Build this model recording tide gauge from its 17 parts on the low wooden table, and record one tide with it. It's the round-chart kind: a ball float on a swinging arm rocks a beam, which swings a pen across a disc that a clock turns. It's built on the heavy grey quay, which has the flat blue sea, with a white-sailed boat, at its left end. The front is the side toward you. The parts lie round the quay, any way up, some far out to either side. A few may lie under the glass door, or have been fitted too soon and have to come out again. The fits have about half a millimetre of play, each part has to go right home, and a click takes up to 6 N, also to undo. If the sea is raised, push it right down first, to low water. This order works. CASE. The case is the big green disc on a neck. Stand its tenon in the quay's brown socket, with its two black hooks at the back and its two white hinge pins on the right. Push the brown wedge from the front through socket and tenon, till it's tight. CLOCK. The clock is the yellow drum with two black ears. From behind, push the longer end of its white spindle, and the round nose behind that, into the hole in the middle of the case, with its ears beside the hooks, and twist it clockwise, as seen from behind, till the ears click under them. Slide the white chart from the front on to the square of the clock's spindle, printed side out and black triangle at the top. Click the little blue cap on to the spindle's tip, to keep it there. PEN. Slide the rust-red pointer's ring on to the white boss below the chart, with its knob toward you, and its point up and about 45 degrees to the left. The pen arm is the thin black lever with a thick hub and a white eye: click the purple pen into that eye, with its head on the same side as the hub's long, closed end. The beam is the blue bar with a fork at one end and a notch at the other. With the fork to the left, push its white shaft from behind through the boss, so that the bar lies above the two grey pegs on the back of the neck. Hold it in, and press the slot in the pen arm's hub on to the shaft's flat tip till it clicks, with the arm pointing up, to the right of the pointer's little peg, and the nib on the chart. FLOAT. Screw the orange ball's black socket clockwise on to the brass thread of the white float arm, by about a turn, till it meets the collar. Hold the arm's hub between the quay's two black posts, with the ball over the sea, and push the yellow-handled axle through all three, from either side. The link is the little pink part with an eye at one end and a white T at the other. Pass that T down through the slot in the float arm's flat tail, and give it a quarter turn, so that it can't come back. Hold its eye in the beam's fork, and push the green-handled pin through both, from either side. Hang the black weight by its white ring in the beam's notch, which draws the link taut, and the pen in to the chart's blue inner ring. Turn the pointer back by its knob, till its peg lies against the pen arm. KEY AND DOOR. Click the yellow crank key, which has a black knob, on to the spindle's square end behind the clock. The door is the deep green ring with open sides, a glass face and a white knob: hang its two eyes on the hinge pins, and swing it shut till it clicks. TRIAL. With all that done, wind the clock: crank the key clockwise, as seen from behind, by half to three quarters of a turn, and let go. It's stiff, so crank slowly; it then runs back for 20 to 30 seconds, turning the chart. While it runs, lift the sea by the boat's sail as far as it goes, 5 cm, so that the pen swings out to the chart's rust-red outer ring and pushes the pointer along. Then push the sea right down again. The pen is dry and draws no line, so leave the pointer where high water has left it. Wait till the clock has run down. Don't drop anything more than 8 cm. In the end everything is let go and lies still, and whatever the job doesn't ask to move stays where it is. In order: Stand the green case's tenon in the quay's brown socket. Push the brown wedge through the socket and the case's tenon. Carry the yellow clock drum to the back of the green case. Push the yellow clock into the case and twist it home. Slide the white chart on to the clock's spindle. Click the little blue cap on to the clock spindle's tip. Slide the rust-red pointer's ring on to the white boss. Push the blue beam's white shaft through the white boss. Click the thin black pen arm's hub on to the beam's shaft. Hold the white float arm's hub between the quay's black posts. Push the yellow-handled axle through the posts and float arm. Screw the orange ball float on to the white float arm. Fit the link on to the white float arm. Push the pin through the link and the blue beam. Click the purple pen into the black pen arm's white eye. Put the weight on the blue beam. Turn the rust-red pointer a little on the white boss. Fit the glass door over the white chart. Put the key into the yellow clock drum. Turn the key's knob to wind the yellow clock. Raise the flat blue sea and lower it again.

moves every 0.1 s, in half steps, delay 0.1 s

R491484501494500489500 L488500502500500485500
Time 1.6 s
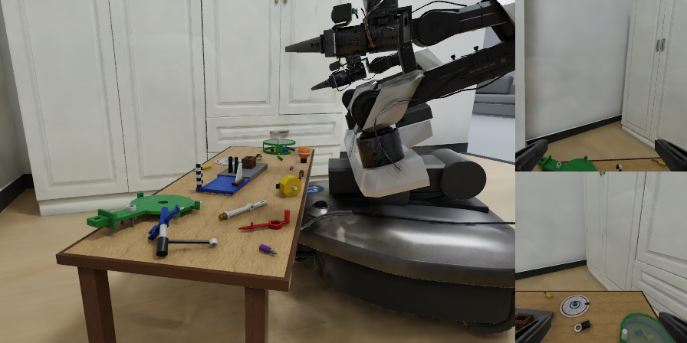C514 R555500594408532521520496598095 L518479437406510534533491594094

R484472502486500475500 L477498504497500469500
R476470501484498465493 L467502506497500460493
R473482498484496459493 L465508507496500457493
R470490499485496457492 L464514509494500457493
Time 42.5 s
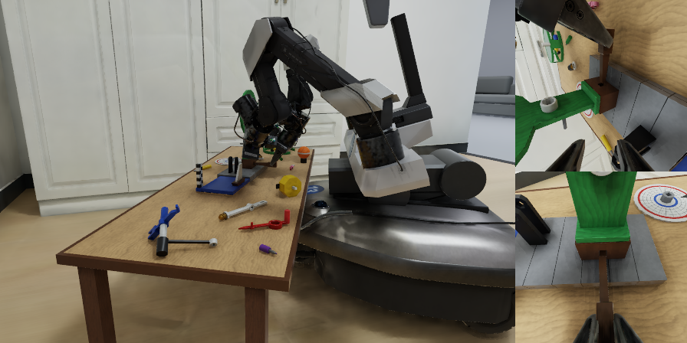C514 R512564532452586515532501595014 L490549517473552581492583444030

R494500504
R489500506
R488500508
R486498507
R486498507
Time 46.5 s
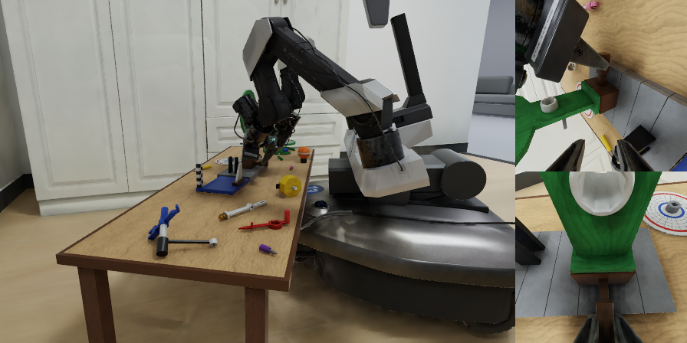C514 R505564534452586515531501595014 L490549517473552581492583444030

R487502506
R490502504
R491502505
R494502504
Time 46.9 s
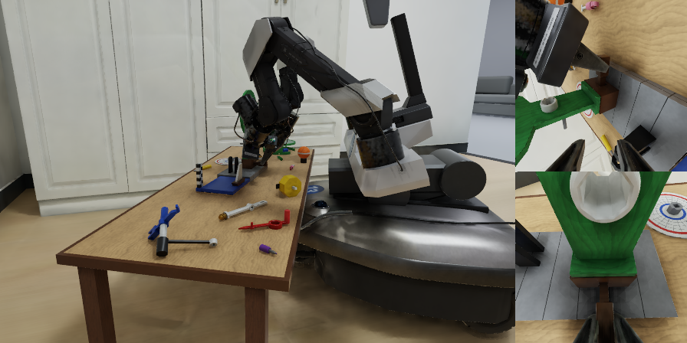C514 R504564535453587515531500595014 L490549517473552581492583444030

R494502504
R495502502
R495502502
R495502502
R495502502
R497502503
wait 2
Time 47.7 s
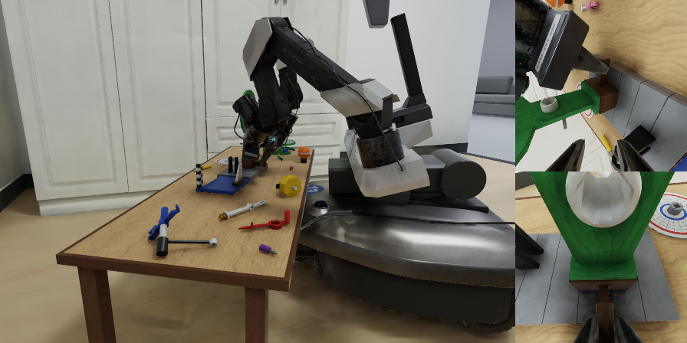C514 R503564535453587515531501595014 L490549517473552581492583444030

hold
R497500503
R492500503
R490500504
R487500506
R490500504
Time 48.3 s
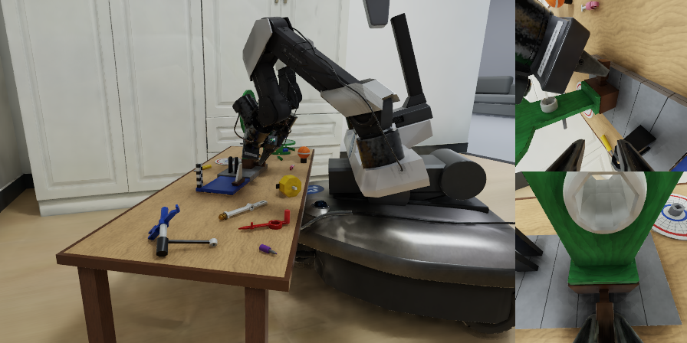C514 R503565535453587515531500595014 L490549517473552581492583444030

R492500503
R497498501
R497498501
hold
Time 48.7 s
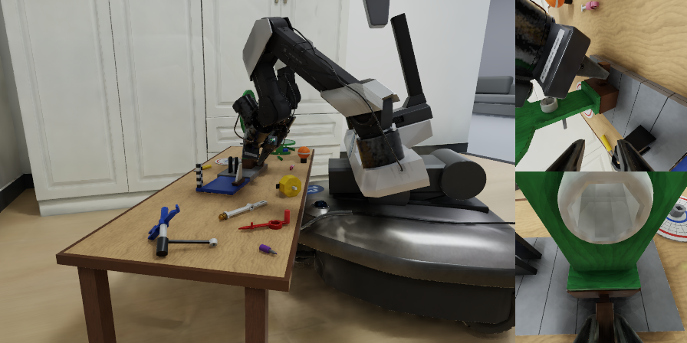C514 R502565536453587515531501595014 L490549517473552581492583444030

R495498502
R488496504
R485498505
R483498506
R485498505
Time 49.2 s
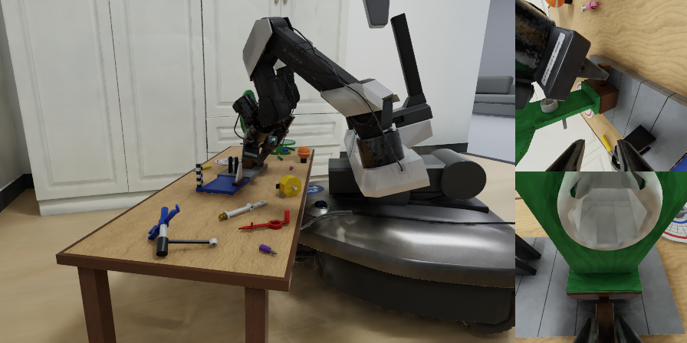C514 R501565536453587515530500595014 L490549517473552581492583444030

R490496504
R490496503
R490496503
R490496503
R490496503
R490498503
R490496503
R490496503
R490496503
R490496503
R490496503
R490496503
R494498504 L519502480487494495500
R499500504500502500490 L540502460471486491500
R502500501500500500490 L553496454468486489505
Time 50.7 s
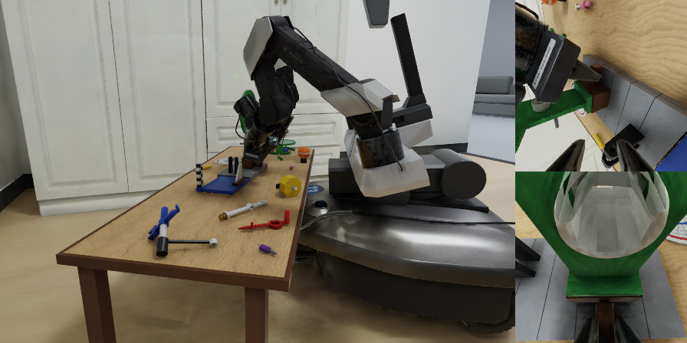C514 R501565536454587515530500595014 L491551514470559575497578438030

R505502498500498500490 L552486461471488491505
R505500498500498500514 L549490457470486490506
R503500497500498500509 L552490456470486490500
R503500497500498500506 L551490458471486491500
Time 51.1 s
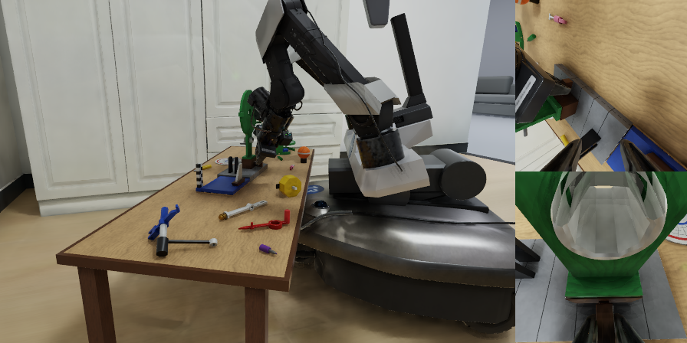C514 R500565536453587515531500595019 L501552503468577555511561421036

R508498490 L551492458471488491500
R516480487 L549492459470488490505
R525466486 L549492459469486492505
R532454496496496499500 L547490463471486493500
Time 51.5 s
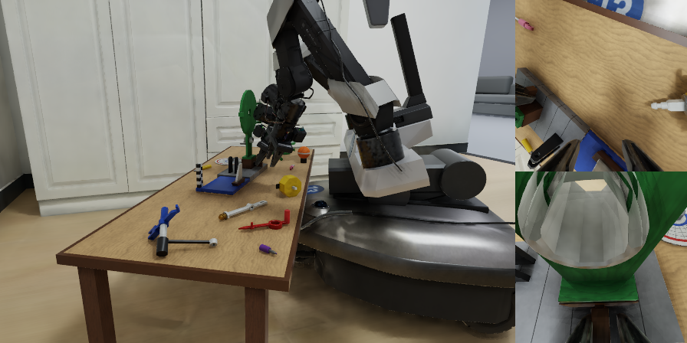C514 R500564537453587516531500595022 L510552492469590531526540412040

R535448505496496499500 L550494462471488491500
R537444515494494500506 L549498459470488490500
R532440517490492503506 L550500455468488489500
R528436522488492504508 L550500455468488489500
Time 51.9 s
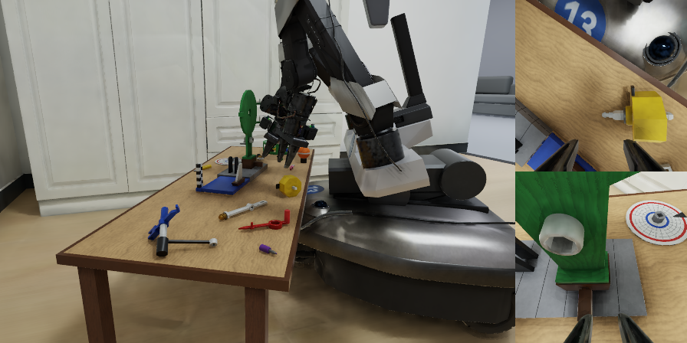C514 R507557540454588514530500596026 L519552483473596507539518410041

R524434527486494503505 L550502455468488489500
R521430528484492502507 L532502474480496492500
R517426528481492503500 L513502494493502497500
R513422527481490505506 L503500503
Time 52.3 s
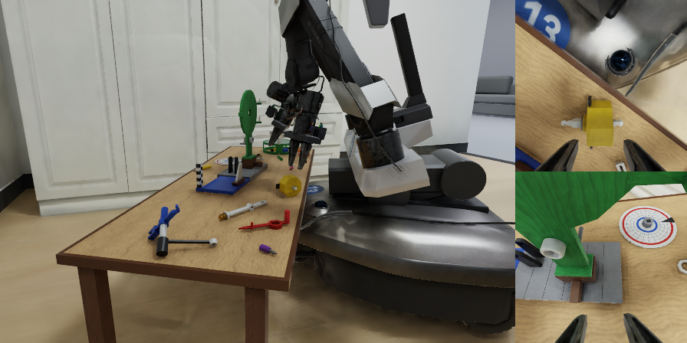C514 R512548545455589504524507597035 L526552475479597489546500411041

R511422526481490505500
R510422523479490504507
R506422522477490504505
R500422522477490504507
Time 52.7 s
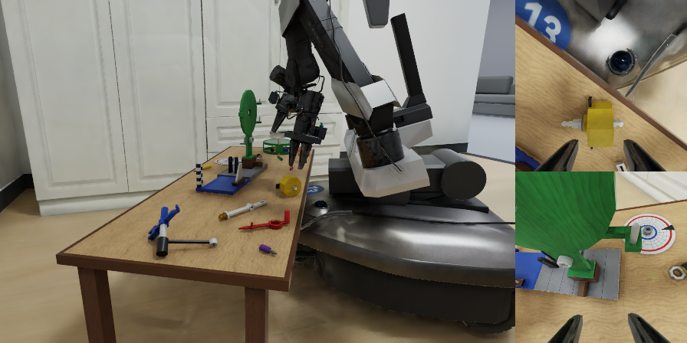C514 R514536549455588489516520597042 L526552475479597489546500411041

R496424520478492506500
R493426519478492506507
R491428516476490506500
R490432515479490504506
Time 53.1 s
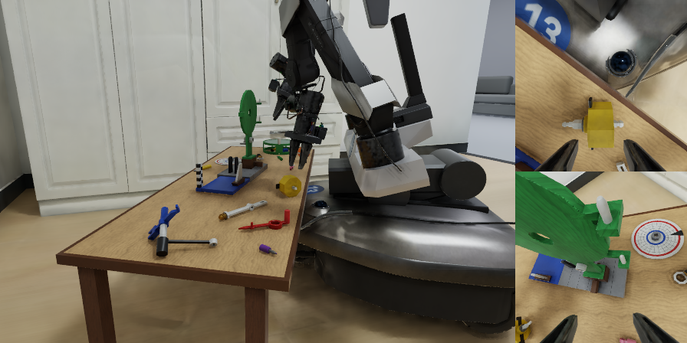C514 R515524552456586473507533594051 L527552476479597489545500411041

R488436514479492504500
R486440509479492504507
R486444509481490505505
R484446507481490503507
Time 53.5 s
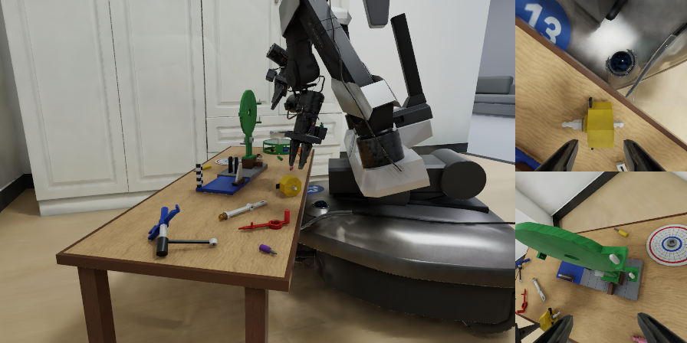C514 R513514553458580457499547589059 L527552476479597489545500411041

R483450504480490501500
R478454500480490501505
R477460499480490501500
R475464497481490499500
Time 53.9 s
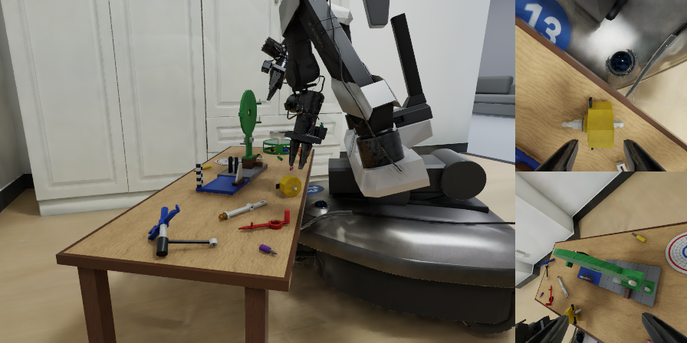C514 R510504553461573443491558581066 L527552476479597489545500411041

R474466494481488499500
R472468489481488499500
R468470487481488499500
R468474483481488499500
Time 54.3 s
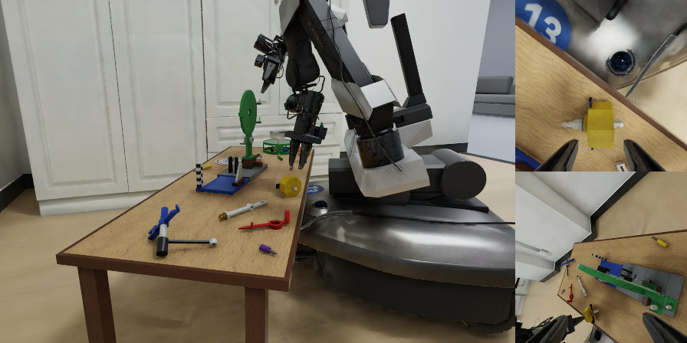C514 R505497552466564431485568571066 L527552476479597489545500411041

R465476480481488499500
R463482474479486498500
R458484470479486498500
R456492465482486497500
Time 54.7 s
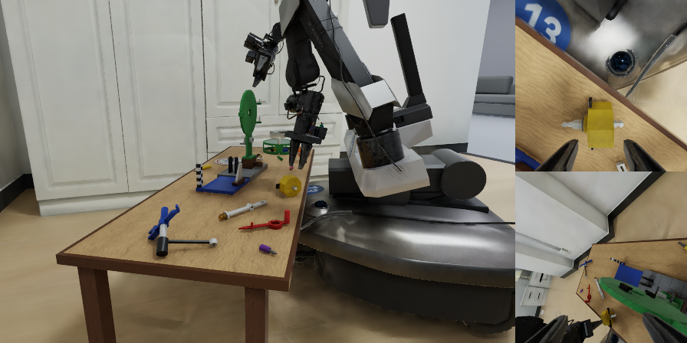C514 R498490549471554421479577560066 L527552476479597489545500411041

R455496456482486497500
R456504454484486496500
R464510455489488496500
R472512461491492496500
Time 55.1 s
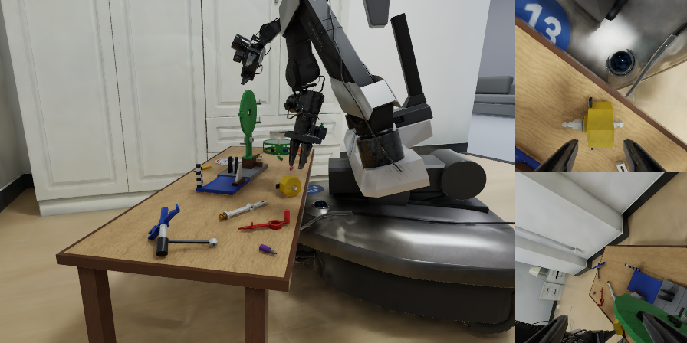C514 R488489543477545414475583550066 L527552476479597489545500411041

R482512465491492496500
R486508471494494498500
R489506474496494499500
R493504475496494499500
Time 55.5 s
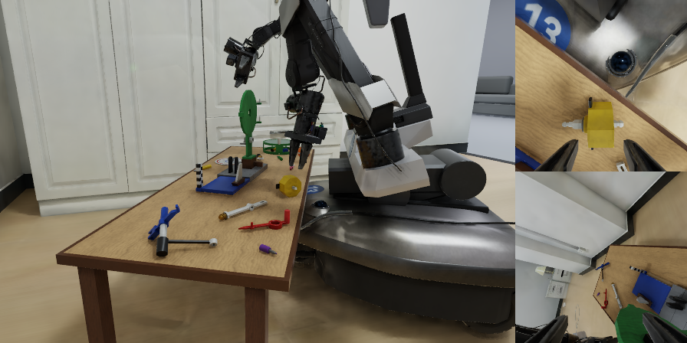C514 R483490539479542412475585547066 L527552476479597489545500411041

R494504478496496499500
R496504479
R496502479
R496498479496494500500
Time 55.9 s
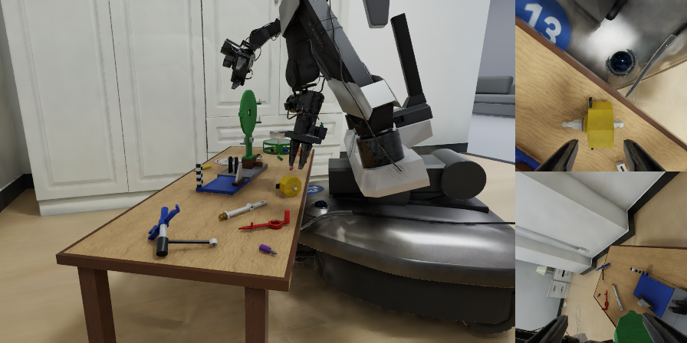C514 R481492537480542411475585546066 L527552476479597489545500411041

R500498483496496500500
R505498487
R507496488
R509496488
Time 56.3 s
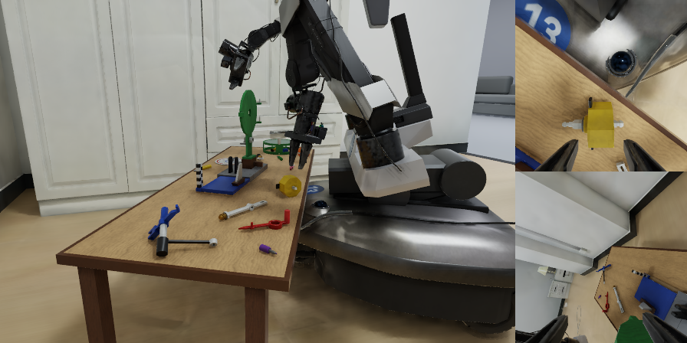C514 R480492536480541411474586545066 L527552476479597489545500411041

R509496488
R508494490
R506496491
R504496495
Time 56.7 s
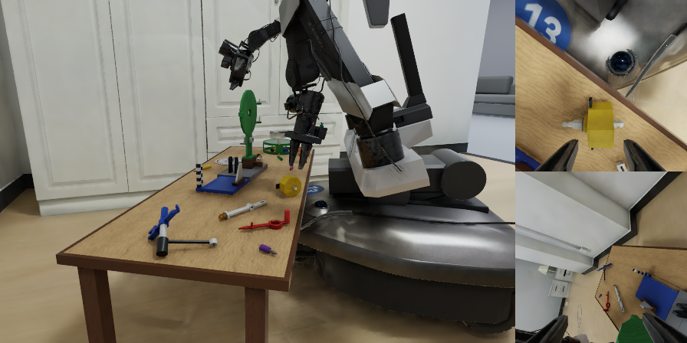C514 R480492535481540411474586544066 L527552476479597489545500411041

R503496497
hold
hold
hold
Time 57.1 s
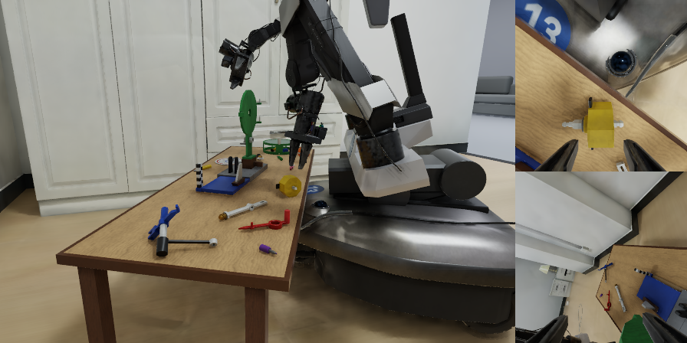C514 R481492535481540410474586544066 L527552476479597489545500411041

hold
L503524503499502502500
L507542505
L513548501497502501500
L510534496
L505528498
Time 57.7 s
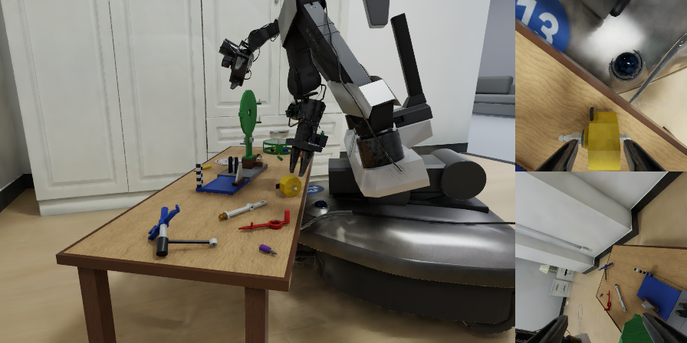C514 R481492535481540410474586544066 L527558477477597489545501411041

L501526498499500502500
L500524496
L500522494
L498518495
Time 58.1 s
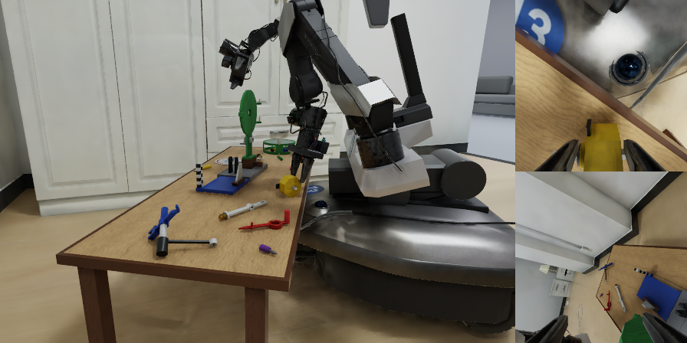C514 R481492535481540410474586544066 L528563477476597489545501411041

L496516494
L496516494
L496516494
L498512495
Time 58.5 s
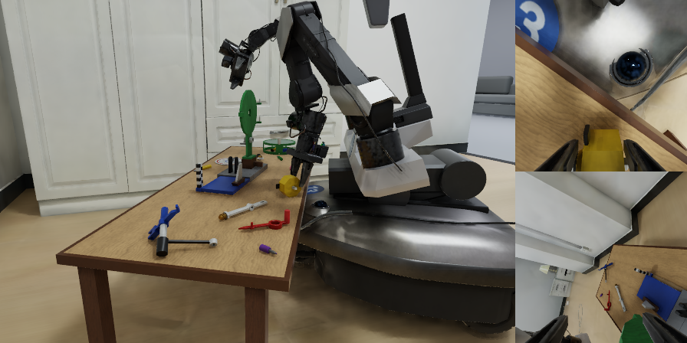C514 R481492535481540410474586544066 L528565477476596489545501411041

L498506495497500501460
L499502497500500500460
L498502499500500500471
L498500499500500500470
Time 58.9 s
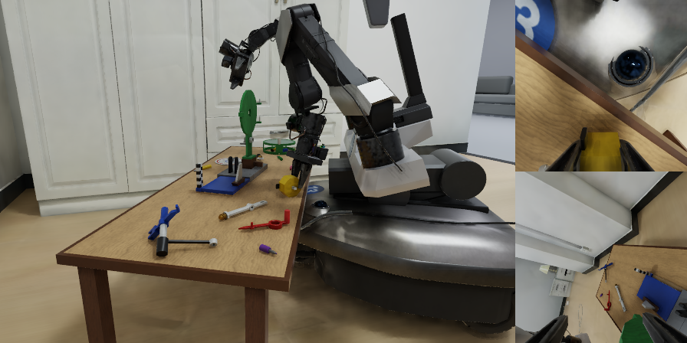C514 R481492535481540410474586544066 L527566476476596489545501411030

L498500499500500500470
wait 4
R494512476 L499478493503496499490
R488526454 L499456487503490497490
R488532437 L493450484510478496490
R491538430 L487458488517470494490
R498528452 L486472492517466494490
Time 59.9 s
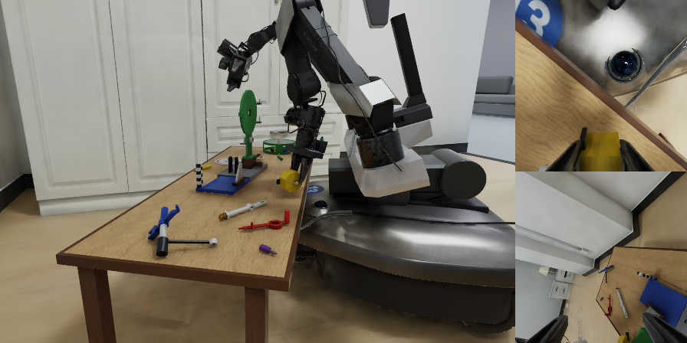C514 R478494528480539410474586544066 L527561474480598490553502415030

R503516477 L487480499517464494490
R502508494 L489484506517462494490
L488486508518462492490
L487486512518464492490
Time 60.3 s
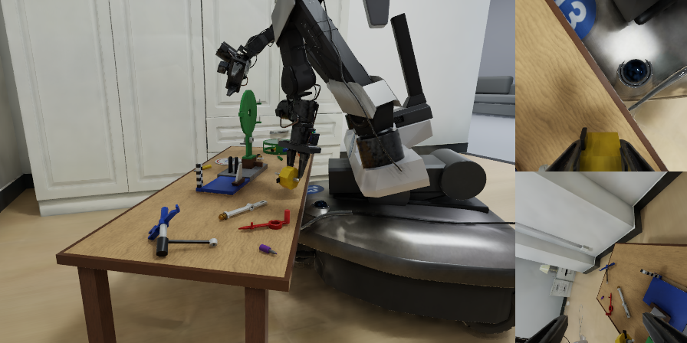C514 R479497523482539410474586543066 L525558473488599497573507432030

L484486513516462491490
L485486516516462491490
L484486517514464491490
L485486516515464489490
